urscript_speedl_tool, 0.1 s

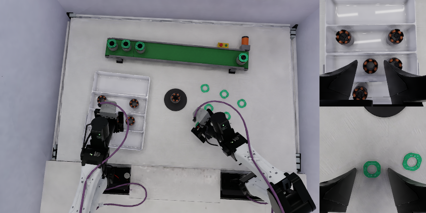R 187 1045 73, -51 77 39, 62 1 78, 72. L -200 976 111, 10 63 77, 99 0 -13, 61. Camera 1064, 0 99 15, 100 0 0

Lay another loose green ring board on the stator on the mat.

speedl(in_tool([0.000, 0.000, 0.000, 0.00, 0.00, 0.00]), a=5) # right
rq_move(69) # right
speedl(in_tool([0.000, 0.000, 0.000, 0.00, 0.00, 0.00]), a=5) # left
rq_move(87) # left
